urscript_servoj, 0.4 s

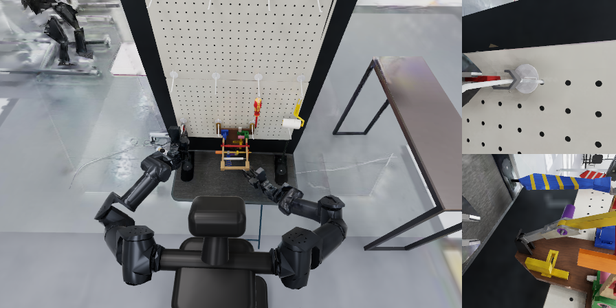R joints -49 -46 95 -83 -53 -21 -13, 540 -113 187, 77 59 -25, 63 -76 16, 20. L joints -35 39 -37 -98 62 27 36, 654 216 346, 95 -4 -30, -4 -100 1, 5. Camera -149 -43 1369, 55 1 -83, 3 -100 1
servoj([-0.8525, -0.8055, 1.6541, -1.4463, -0.9240, -0.3697, -0.2347]) # right
rq_move(207) # right
servoj([-0.6111, 0.6884, -0.6531, -1.7158, 1.0740, 0.4660, 0.6306]) # left
rq_move(244) # left

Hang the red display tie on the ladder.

rq_move(209) # right
servoj([-0.6235, 0.6910, -0.6488, -1.7303, 1.0914, 0.4894, 0.6493]) # left
rq_move(255) # left
